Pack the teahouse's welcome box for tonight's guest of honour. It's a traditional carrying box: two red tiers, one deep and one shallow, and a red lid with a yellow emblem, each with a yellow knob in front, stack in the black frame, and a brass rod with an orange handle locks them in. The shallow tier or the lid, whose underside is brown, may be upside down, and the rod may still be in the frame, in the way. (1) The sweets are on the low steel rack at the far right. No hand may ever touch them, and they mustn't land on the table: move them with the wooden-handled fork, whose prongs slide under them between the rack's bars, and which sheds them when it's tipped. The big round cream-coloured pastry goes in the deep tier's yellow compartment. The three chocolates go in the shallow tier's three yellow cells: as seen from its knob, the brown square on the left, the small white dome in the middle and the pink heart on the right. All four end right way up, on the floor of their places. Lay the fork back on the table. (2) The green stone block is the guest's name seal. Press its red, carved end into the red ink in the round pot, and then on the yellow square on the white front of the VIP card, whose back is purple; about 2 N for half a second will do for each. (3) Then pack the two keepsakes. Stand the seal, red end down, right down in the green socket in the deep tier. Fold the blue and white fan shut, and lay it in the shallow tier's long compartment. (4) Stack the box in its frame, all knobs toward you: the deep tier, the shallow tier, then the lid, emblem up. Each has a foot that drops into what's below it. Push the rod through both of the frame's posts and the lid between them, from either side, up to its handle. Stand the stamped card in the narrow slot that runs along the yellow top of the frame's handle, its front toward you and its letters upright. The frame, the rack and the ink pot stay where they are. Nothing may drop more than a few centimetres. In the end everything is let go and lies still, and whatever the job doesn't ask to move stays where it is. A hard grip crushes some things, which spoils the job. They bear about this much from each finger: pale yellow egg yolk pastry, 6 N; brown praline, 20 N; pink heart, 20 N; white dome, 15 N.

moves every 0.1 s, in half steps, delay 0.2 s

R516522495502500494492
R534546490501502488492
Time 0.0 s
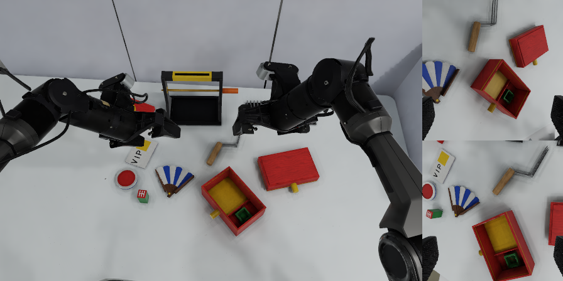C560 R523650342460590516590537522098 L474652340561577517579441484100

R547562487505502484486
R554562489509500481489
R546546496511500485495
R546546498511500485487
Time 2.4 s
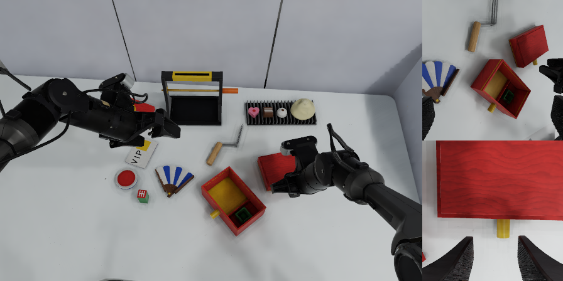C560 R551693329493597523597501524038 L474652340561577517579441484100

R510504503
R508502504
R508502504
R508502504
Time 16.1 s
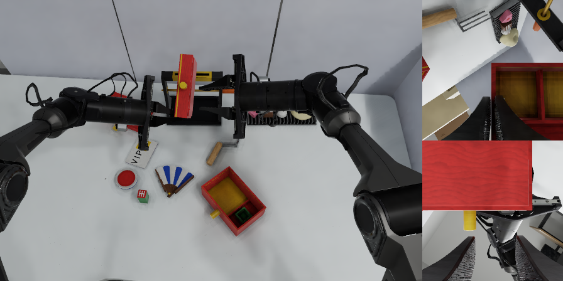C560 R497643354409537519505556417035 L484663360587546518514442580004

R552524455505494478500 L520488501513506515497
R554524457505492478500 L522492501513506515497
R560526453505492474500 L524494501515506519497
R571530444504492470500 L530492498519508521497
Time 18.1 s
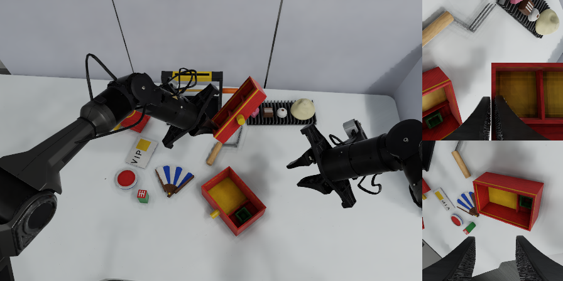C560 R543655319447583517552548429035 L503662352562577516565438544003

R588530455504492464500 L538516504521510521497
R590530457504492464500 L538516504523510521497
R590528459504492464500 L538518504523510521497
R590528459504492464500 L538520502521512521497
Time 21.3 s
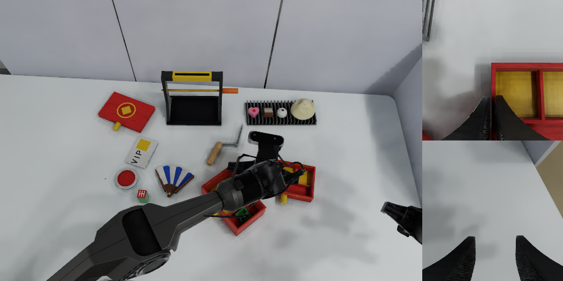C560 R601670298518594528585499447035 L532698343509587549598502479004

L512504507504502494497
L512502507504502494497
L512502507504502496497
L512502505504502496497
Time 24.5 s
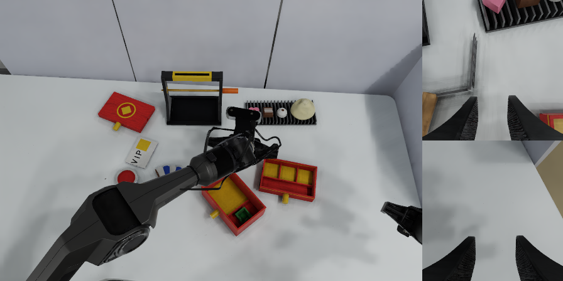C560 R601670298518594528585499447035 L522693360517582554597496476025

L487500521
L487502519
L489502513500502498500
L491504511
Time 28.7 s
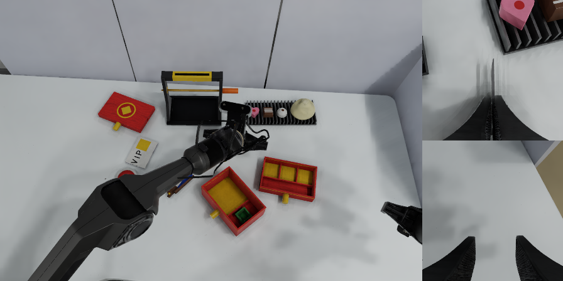C560 R601670298518594528585499447035 L519703371521581555596494473002

L494464492500506506499
L489454489502510508499
L485452483505518514499
L481456479507524520499
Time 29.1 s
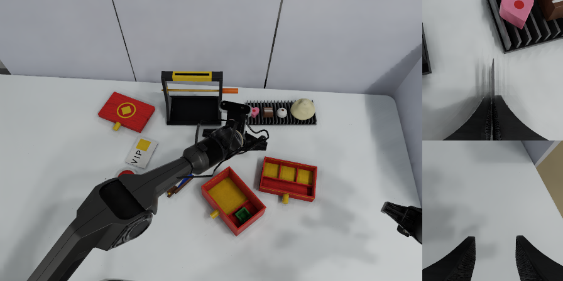C560 R601670298518594528585499447035 L518701370520581554595496470002

L479464475507532524499
L477470473509536528499
L476472471511540527499
L476474471511540527499
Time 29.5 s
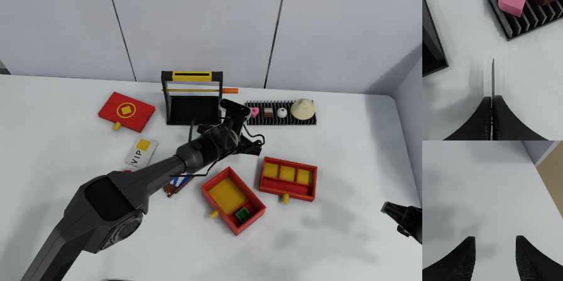C560 R601670298518594528585499447035 L513697366518583553589509456002

L476474471511540527499
L478472471511540527499
L478472469511542527499
L478474469511542527499
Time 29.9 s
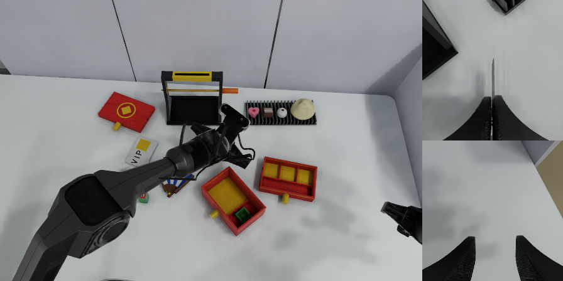C560 R601670298518594528585499447035 L507696361515584552575524439002

L478474471511542527499
L478474471511540527499
L478474469511540527499
L478476469511540527499
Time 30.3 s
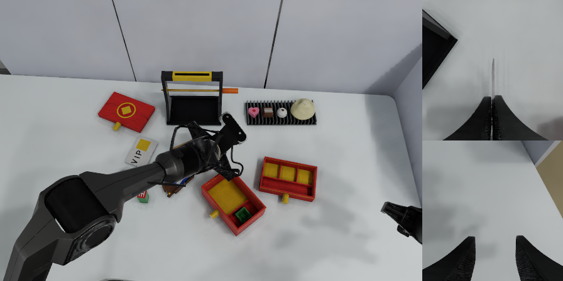C560 R601670298518594528585499447035 L502694356513584552554538425002

R483504515503506510500 L478476469509540528499
R466506530503510518500 L476476471510540530499
R444508543503518528500 L476476471512540529499
R431508550504522536500 L476478471512540529499
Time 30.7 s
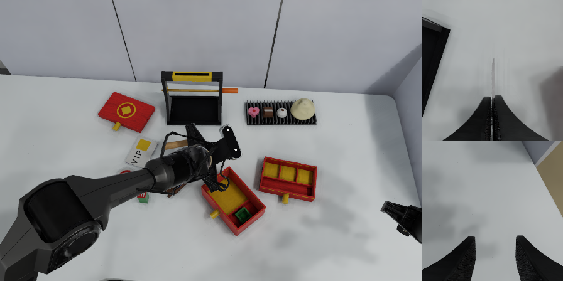C560 R600670299517594528584502446035 L496692350511585552530547417002

R423508550502524538500 L478478471509540528499
R419508550500524540500 L479478473509538526499
R438506535500520530500 L487480481507528518499
R436504533498520530500 L487482481507526518499
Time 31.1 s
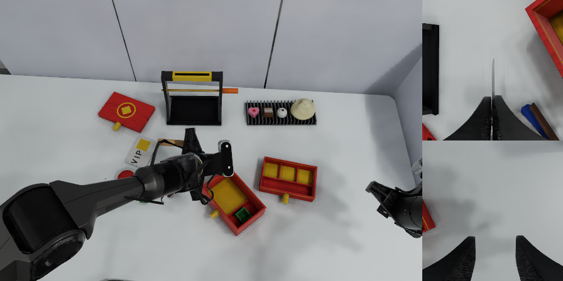C560 R589671308502596528575517436035 L491690345509584553502553415002

R428504536496520532500 L485482479509528520499
R436502531495518528500 L487482481509526518499
R429500530494518530500 L487482481507528518499
R421498530494520530500 L485480479507530520499
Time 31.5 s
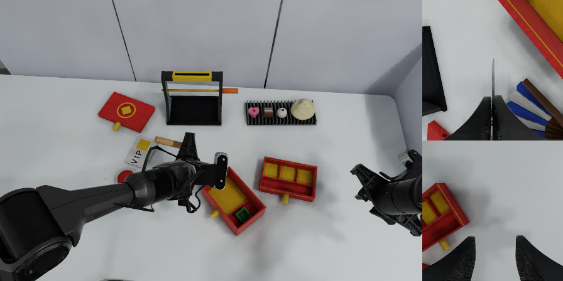C560 R579672314491596527564527428035 L487689342507583555484555418002

R429498526493518528500 L487482481507526518499
R425498524491518528500 L485482481507526520499
R419496526490518531500 L483482481509528520499
R423496522489516529500 L485484483507526518499
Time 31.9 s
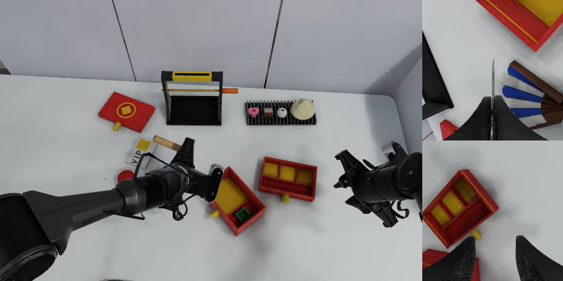C560 R567672319479594525551533421035 L484688338507583555465554423002

R421494520488518529500 L485484481507526520499
R415492519486518529500 L485482479507528520499
R419492516485516527500 L485484481509526520499
R417490512483516527500 L483484481509526520499
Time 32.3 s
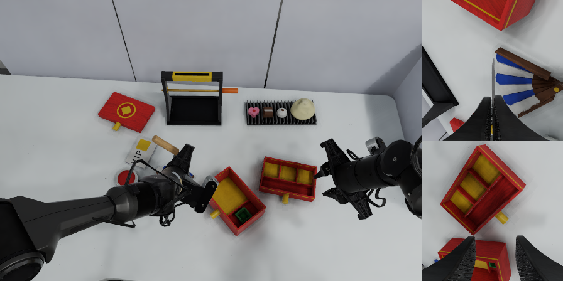C560 R556672324469592523540535415035 L481687335506582556450551430002

R412490511481516527500 L481484481509526520499
R414490511481516527500 L481484483507526520499
R412488507479516527500 L481484483507526520499
R410486505479516527500 L483484481507528520499
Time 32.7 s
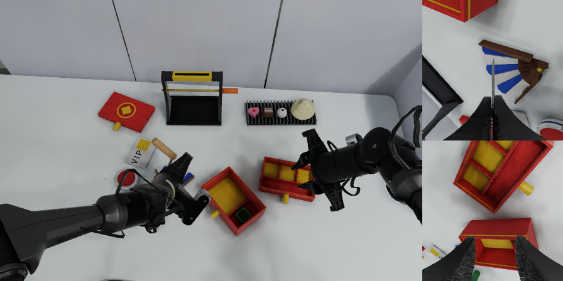C560 R543670327459589519527532409035 L477686332506581558436547440002

R412484503479514525500 L483484481507526520499
R410482499477514525500 L485484481507526520499
R408482497477512525500 L483484483509528520499
R410482495475512523500 L483484483509526520499
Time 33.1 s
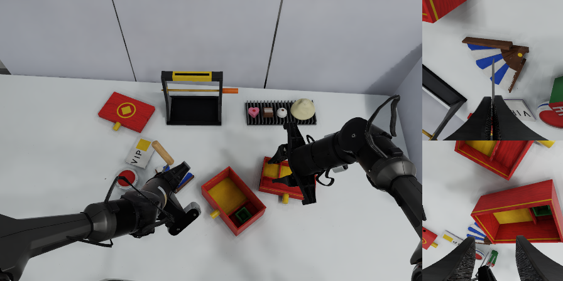C560 R528668329449585513515524404035 L473685328506581559421540453002

R407480491475512523500 L481484483507526520499
R407478489473512523500 L481484481507526522499
R409478487473510523500 L481486481507528522499
R409476483471510522500 L481486483509528522499
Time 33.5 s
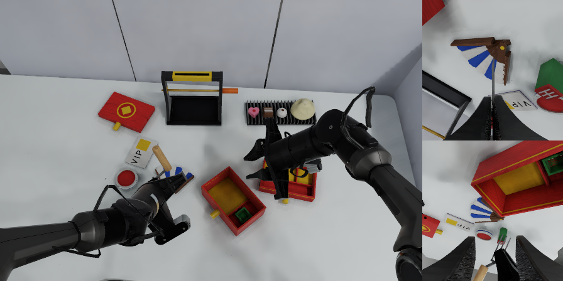C560 R514666329440580507506514401035 L470684325506580560412532466002

R407474479471510522500 L479486483509526522499
R407474477471508522500 L481484483509526520499
R409474475469508522500 L479484483509526522499
R412472473469506520500 L479484485509526522499
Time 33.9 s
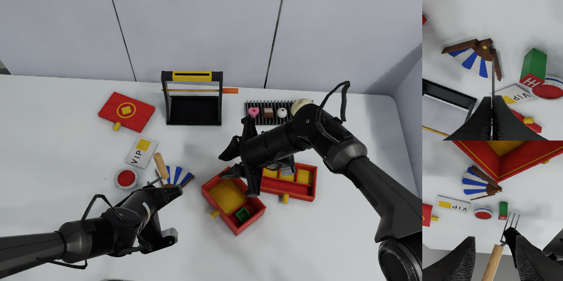C560 R500663327432574500500500400035 L466683321507579561405523481002

R418474472471506518500 L479486487507522520499
R441478475479504513500 L484486493507516516499
R451480477481502511500 L486488493507512514499
R457482480482502509500 L488488495507512512499
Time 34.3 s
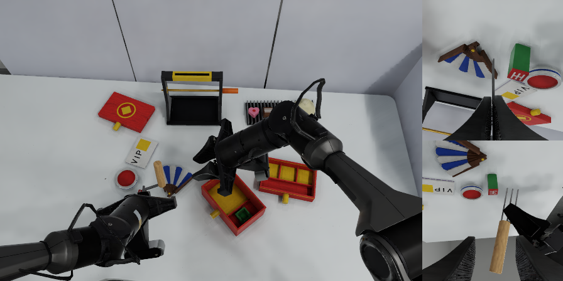C560 R489660324427568495497488401035 L464682319508578562402516493002

R459484480482502509500 L488488497507510512499
R463484480484502509500 L488488499507508510499
R469486482486500507500 L490488499507506510499
R475488483490500507500 L490490501506506508499
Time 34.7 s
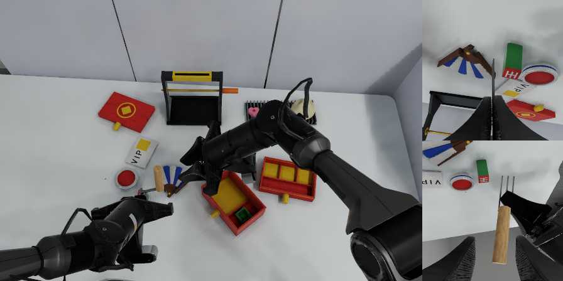C560 R483658323425565491495481402035 L462681317509578562401511499002

R477488485490500507500 L492490500504504508499
R479488485490500507500 L492490500504504508499
R477488485490500507500 L492490500504504508499
R477488485490500505500 L490490501504504506499
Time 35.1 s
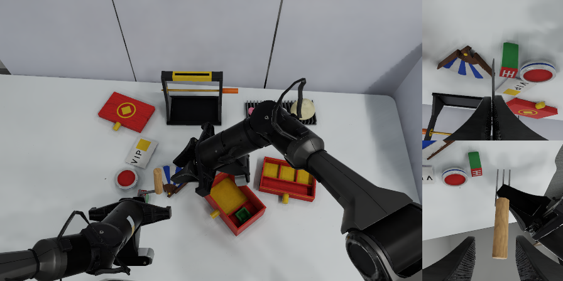C560 R480658322424564490495478403035 L462681316509577563400509503002

R483490485492498504500 L490492501504502506499
R487492487492498504500 L494492502
R491492488494498504500 L496492504
R493492488494498502500 L496492504
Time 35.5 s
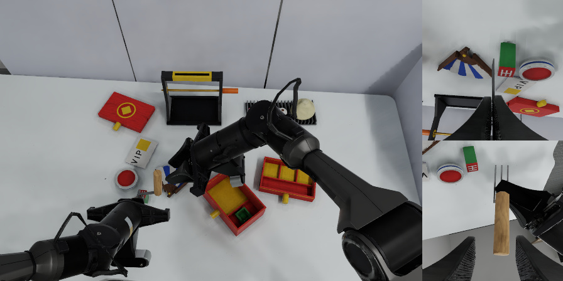C560 R478657322423563489495476403035 L461681316509577563400507505002

R493492490 L496492504
R493494488 L496492504
R495496490 L498494504
R498498494 L500496502
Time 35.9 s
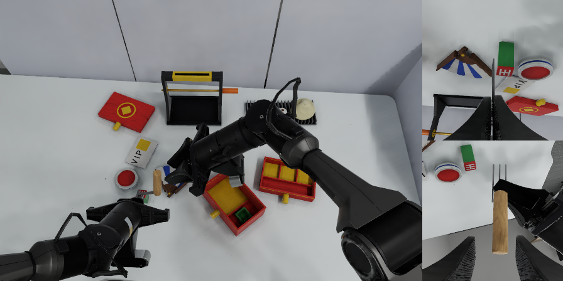C560 R478657321423562488496475403035 L460681316508577563400506505002

L502496502
hold
hold
hold
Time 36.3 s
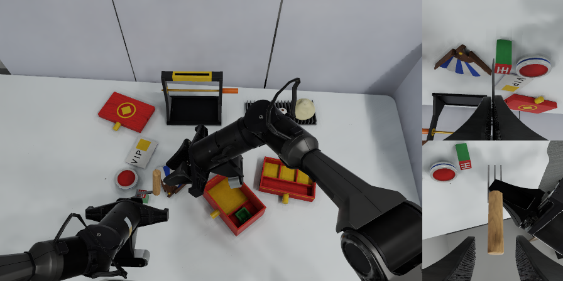C560 R478656320423562487496474404035 L460680316507576564400506505002

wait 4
R488510499502502500500
R478520495
R480520499
R482522501
R482522503
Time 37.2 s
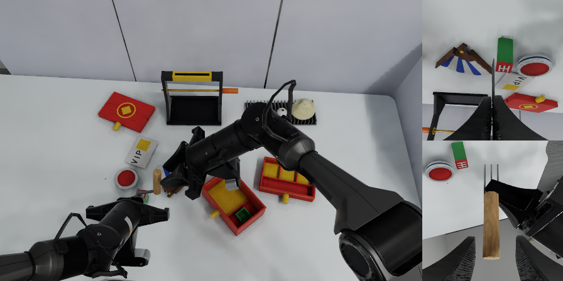C560 R475658319422562486496474404035 L461680316508576564400506505002

R482522503
R484520503504502500500
R486518503
R488516503
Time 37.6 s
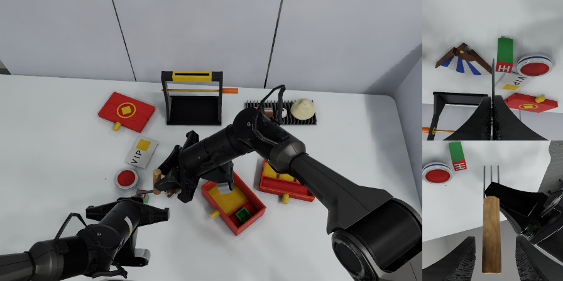C560 R472660319422562487495473404035 L461680316508576564400506505002

R488516503
R492514504
R494512504
R494510504
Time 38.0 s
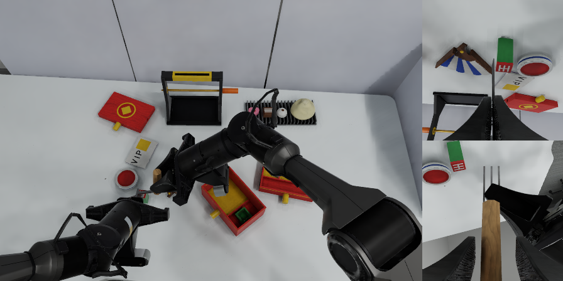C560 R470662318422562487495474404035 L461680316508576564400506505002

R496508504
R496506504
R498504506
R500504506
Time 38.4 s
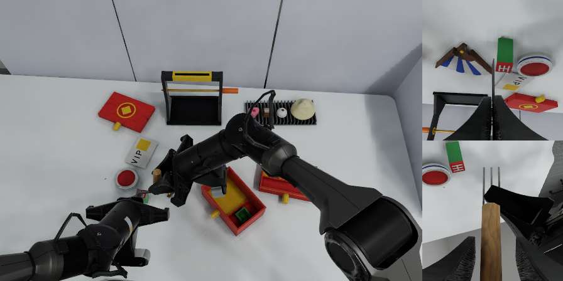C560 R470663318422562487495473404035 L461680316508576564400506505002

R500504506504502500466
R500504506504502500466
R500504504504502500481
R500502500502500498486
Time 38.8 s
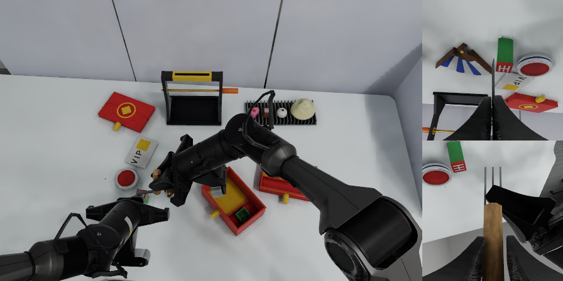C560 R469663319422562488494474404016 L460680316507576564400506505002

R500502500502500498486
R500502498502500498486
hold
hold
hold
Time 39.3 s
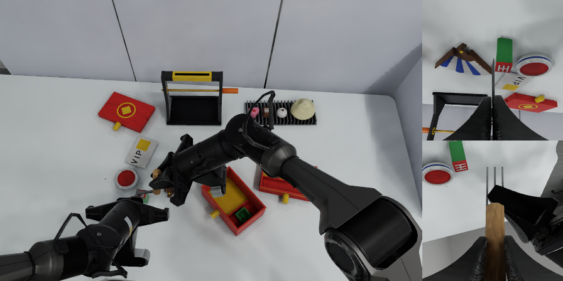C560 R469663319422562489494475403015 L460680316507576564400505505002

hold
hold
hold
L500500500500500498524
L500500500500500500524
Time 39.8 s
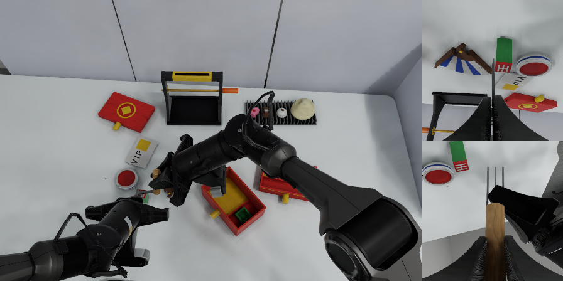C560 R469663319423562489494475403016 L460680316507576564400505505006

L500500500500500500515
R502494506
R502494506
R502494506
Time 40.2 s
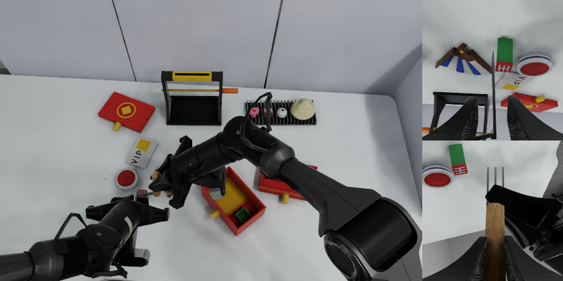C560 R469664318423563489494476403016 L460680316507576564400505505025

R500494504
R500494504 L497490490
R500496504 L497478480500500498500
R500496502 L496468470
R498496500 L492466464
R509496512510498497490 L490474470
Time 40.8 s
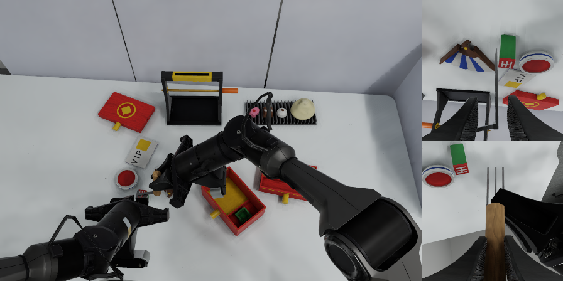C560 R469664319423563489494476403016 L461676314510576565400508505025

R519496525520498495490 L491480476
R534502536531496488490 L493488486
R544506544539496482490 L496494492
R555514549545494478490 L496498496
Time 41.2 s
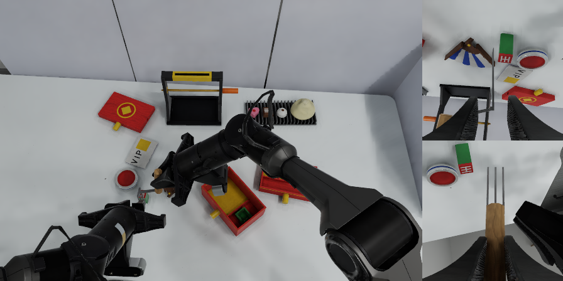C560 R471664321424565491495481402016 L460672311509576564400508505025

R563520553545494474490
R573526552544494470490
R579532550544492468490
R583532548542490468490
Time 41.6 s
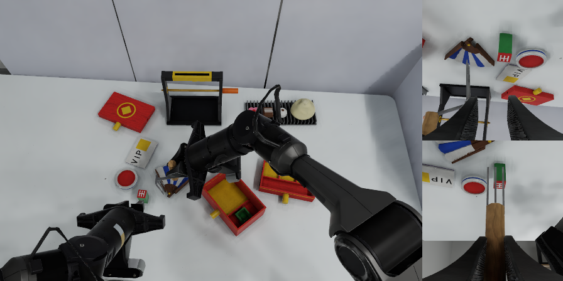C560 R480666328433574504498504400016 L460672310509576564400507505025

R583530546542490466490
R584528544540488466490
R586526541540486464490
R588524541540484464490
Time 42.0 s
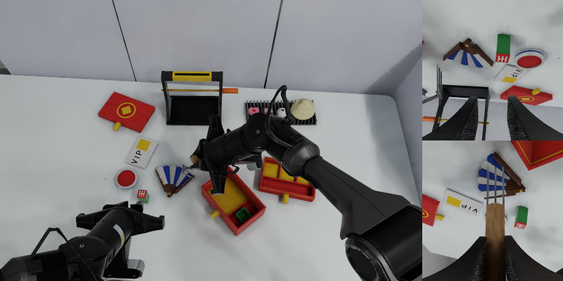C560 R493671335446582517507524403016 L460672310508576564400507505025

R588522539538484462490
R588520537538482462490
R588518535536480462490
R588516531534478462490
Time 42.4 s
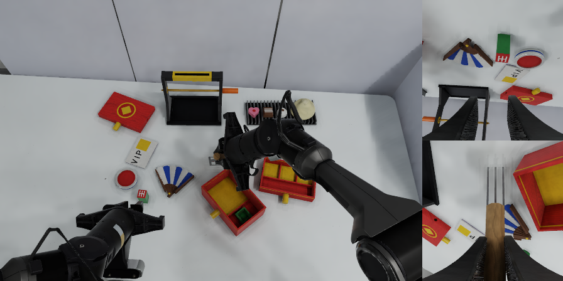C560 R509675341462588529523540411016 L460672310508576564400507505025

R586514532534476460490
R584512528532474460490
R582510528532474460490
R579510524530472460490
